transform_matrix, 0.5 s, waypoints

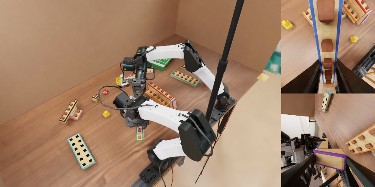R 287 125 170, -52 67 -53, 32 -42 -85, 63. L 197 197 131, 31 -40 -86, -64 -76 12, 31. Camera -251 601 912, 52 -48 -70, -68 -73 0
right matrix: 0.792 0.320 -0.519 0.287 0.610 -0.419 0.673 0.125 -0.002 -0.850 -0.527 0.170; gripper: 0.063
left matrix: 0.703 -0.643 0.305 0.197 -0.519 -0.756 -0.399 0.197 0.487 0.122 -0.865 0.131; gripper: 0.031

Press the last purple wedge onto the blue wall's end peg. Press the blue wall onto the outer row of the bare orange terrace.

right matrix: 0.788 0.322 -0.525 0.262 0.615 -0.451 0.647 0.133 -0.028 -0.833 -0.553 0.155; gripper: 0.050
left matrix: 0.589 -0.687 0.426 0.226 -0.513 -0.724 -0.460 0.188 0.625 0.053 -0.779 0.160; gripper: 0.019
